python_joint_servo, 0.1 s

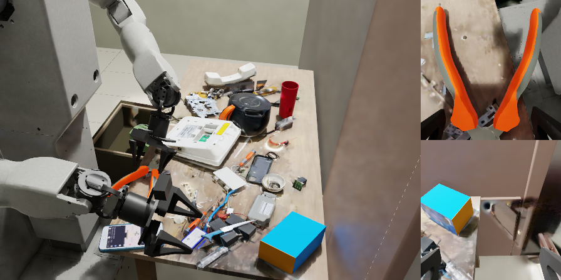R joints 31 -3 -4 127 -5 -26 1, 448 -247 164, 94 1 -34, 0 -100 -2, 89. L joints 3 53 -51 -120 -9 24 53, 249 62 37, -14 -58 -80, -97 24 0, 78. Camera 565 -738 777, -13 78 -61, 98 18 2
right.servo_j([0.538, -0.048, -0.065, 2.212, -0.089, -0.448, 0.017])
right.gripper.move(0.089)
left.servo_j([0.051, 0.917, -0.897, -2.098, -0.156, 0.413, 0.927])
left.gripper.move(0.078)

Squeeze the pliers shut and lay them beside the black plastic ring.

right.servo_j([0.535, -0.047, -0.064, 2.215, -0.087, -0.454, 0.015])
left.servo_j([0.056, 0.907, -0.902, -2.084, -0.163, 0.403, 0.927])
left.gripper.move(0.079)
